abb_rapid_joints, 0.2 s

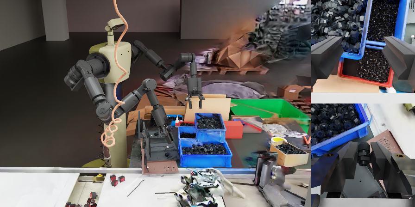R joints -44 63 54 -106 34 107 45, 510 -300 150, 42 -2 -91, -9 -100 -2, 18. L joints -144 -97 135 -75 -39 95 12, 559 102 208, 18 -33 -93, -91 -42 -2, 54. Camera 949 -1738 917, -32 88 -34, 94 34 0
T_ROB_R: MoveAbsJ [-44.4,63.2,54.3,-106.4,34.2,106.7,45.5], vmax, fine, tool0;
T_ROB_R: g_MoveTo 18.4;
T_ROB_L: MoveAbsJ [-144.0,-97.0,134.9,-75.3,-39.3,94.9,11.7], vmax, fine, tool0;
T_ROB_L: g_MoveTo 54.3;

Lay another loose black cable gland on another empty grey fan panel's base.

T_ROB_R: MoveAbsJ [-47.7,57.5,56.7,-105.7,37.0,105.0,44.5], vmax, fine, tool0;
T_ROB_R: g_MoveTo 0.0;
T_ROB_L: MoveAbsJ [-150.4,-97.1,132.0,-60.8,-43.1,88.7,26.5], vmax, fine, tool0;
T_ROB_L: g_MoveTo 59.4;
